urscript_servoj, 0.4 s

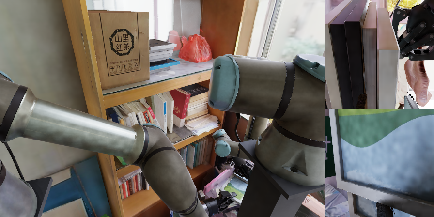R joints 55 12 84 -167 -134 34, 307 -579 124, -58 -43 -69, 63 31 -72, 2. L joints 9 34 32 -66 93 -91, 249 -433 112, 13 -99 -1, 3 0 100, 41. Camera -234 60 967, 84 -21 -49, -24 -97 0
servoj([0.9623, 0.2040, 1.4581, -2.9120, -2.3324, 0.5978]) # right
rq_move(250) # right
servoj([0.1657, 0.5998, 0.5609, -1.1531, 1.6149, -1.5875]) # left
rq_move(134) # left

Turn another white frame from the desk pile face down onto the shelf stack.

servoj([0.9760, 0.1313, 1.5175, -2.8909, -2.3260, 0.6134]) # right
rq_move(252) # right
servoj([0.1681, 0.5980, 0.5608, -1.1499, 1.6179, -1.5855]) # left
rq_move(255) # left
